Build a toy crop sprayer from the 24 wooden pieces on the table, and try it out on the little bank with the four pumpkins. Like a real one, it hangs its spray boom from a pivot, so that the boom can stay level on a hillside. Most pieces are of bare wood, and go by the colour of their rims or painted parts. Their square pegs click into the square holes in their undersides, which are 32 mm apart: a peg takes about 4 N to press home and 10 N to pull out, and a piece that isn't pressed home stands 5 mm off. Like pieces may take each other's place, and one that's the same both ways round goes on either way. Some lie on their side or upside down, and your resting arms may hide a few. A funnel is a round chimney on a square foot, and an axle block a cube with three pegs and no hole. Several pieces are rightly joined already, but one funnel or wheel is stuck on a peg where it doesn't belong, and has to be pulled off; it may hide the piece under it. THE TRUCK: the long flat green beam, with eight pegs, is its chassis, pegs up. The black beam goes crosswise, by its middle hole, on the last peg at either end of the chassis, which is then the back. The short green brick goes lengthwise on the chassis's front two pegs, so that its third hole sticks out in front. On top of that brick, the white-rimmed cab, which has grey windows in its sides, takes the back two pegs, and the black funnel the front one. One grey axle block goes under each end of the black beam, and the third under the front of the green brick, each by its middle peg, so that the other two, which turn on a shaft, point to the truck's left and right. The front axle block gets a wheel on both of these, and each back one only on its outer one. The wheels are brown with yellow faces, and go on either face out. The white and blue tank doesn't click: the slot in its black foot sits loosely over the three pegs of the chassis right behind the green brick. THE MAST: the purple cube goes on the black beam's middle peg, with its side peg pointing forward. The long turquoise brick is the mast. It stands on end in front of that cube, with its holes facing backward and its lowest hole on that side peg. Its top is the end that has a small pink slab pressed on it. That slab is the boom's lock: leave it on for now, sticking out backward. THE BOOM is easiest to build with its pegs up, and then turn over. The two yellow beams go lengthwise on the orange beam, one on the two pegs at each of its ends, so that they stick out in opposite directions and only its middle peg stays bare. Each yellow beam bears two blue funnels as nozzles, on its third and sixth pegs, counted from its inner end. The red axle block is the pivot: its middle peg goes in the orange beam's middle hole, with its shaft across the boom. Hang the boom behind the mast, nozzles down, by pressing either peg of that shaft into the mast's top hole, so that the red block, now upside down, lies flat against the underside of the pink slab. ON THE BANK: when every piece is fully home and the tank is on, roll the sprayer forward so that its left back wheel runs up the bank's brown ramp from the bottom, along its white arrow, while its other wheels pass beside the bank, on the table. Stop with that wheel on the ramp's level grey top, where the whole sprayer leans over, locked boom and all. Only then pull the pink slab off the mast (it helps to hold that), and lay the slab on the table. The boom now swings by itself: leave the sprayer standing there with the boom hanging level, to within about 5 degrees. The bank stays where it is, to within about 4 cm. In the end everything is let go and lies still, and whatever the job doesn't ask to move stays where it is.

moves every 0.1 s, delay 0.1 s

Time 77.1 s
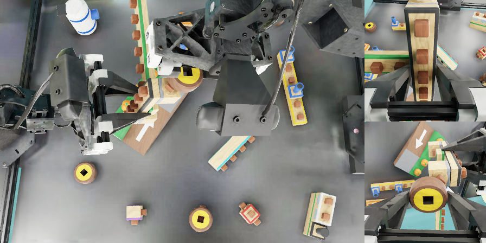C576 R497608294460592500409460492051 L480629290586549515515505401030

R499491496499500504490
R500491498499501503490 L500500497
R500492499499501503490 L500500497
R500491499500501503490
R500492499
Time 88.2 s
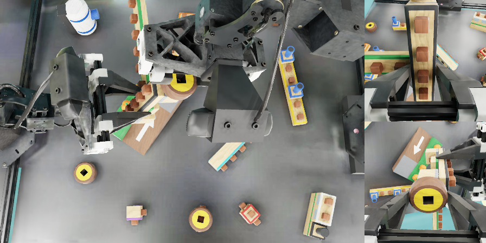C576 R495607292461592497408461494051 L480629290586549515515504401030

R499495499
R500496499
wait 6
R501499501
R501498503
R501497509
R501496516
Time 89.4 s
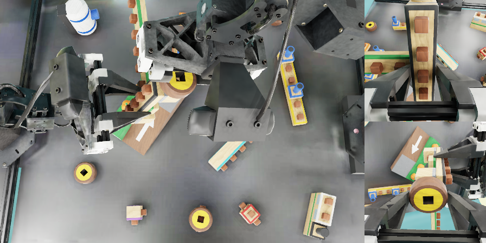C576 R495606292460591497409460493051 L480629290586549515515504401030

R501497516
R500500513
R499501506
R499502502
R498504501
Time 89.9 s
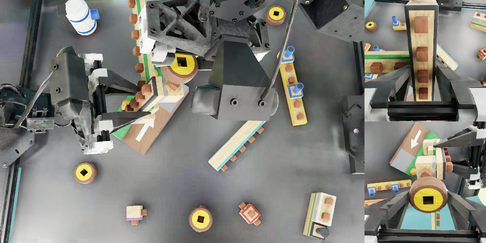C576 R496604297459591498409459493051 L480629290586549515515504401030

R499504502
R499503501
R499503502
R500503502
hold
R500502501
hold
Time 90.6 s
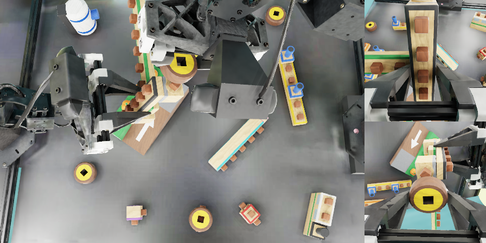C576 R496605297459591497409459494051 L480629290586549515515504401030

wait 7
R501500499499502500490 L501500501
R501500498498505500490
R503497495492517501490 L501500501501500499490
R505495491488527501490 L502500501
R507493489484535502490 L502501500
R507491484483537502490 L501502499
R504496485487528502490 L500503500
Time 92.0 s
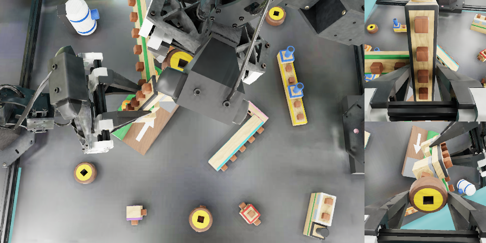C576 R497606296459591498414462535051 L480628290586548516515505401030

R501501488491519502490 L500503499
R500502493495510502490 L501502500
R500500494498503502490
R501496496 L500503499
R501495496
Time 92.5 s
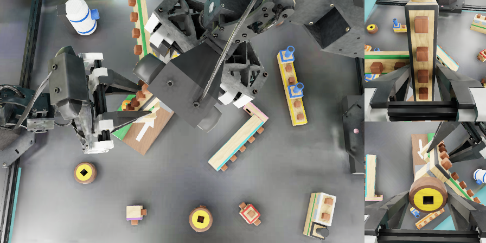C576 R497608294458591498425467558051 L480628290586548516515505401030

R501495496 L500502499
R501495496
R501495496
R501494495
R501495496
R501495496
R500498498
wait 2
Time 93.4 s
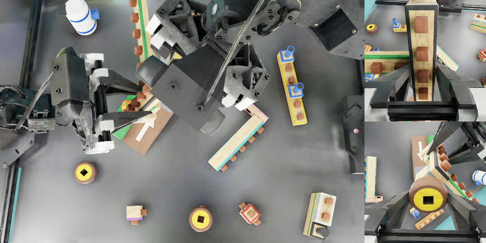C576 R497607293457590498426466558051 L481628290586548516515505401030

hold
R500500500499500502490
R500502501499501504490
R499503500
R499504501
R499505501499500499490
R499505501
